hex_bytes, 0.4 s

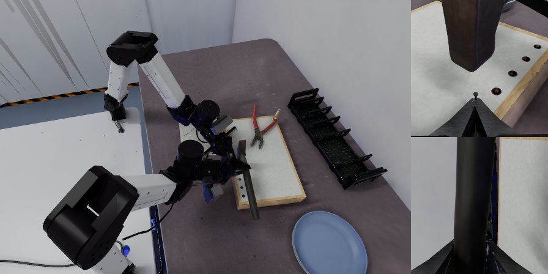R 117 584 293, 97 20 13, -21 98 4, 21. L 95 654 361, 66 37 -66, -71 0 -71, 0. Camera 719, 0 82 57, 100 0 0

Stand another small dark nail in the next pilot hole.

809808805800800800FFF7EC7FC816800800800FFF
